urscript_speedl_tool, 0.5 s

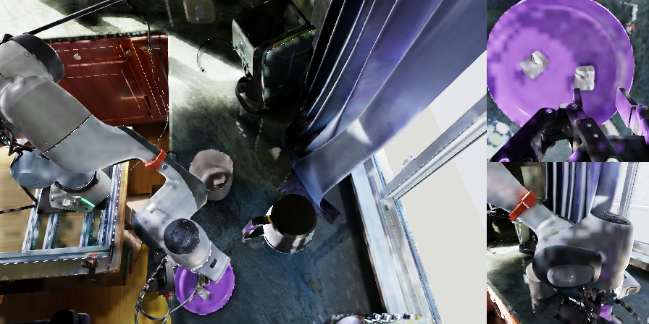R -115 949 140, -1 100 0, -23 0 97, 41. Camera 1023, 0 89 45, 100 0 0

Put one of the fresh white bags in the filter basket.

speedl(in_tool([-0.002, -0.011, 0.063, 0.01, -0.03, 0.00]), a=5)
rq_move(138)
